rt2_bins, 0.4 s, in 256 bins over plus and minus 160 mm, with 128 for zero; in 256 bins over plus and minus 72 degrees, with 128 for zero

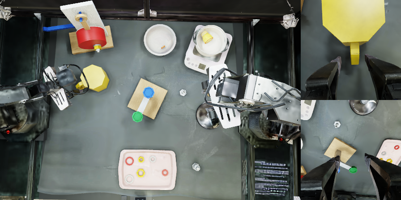R 58 -185 263, 0 4 -100, -98 -22 -1, 42. L 120 259 56, 25 -46 -85, -88 -47 0, 42. Camera 3 -17 860, 9 -1 -100, 3 -100 1

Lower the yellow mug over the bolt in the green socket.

0 128 128 128 128 128 128 98 128 128 128 128 128 128 255
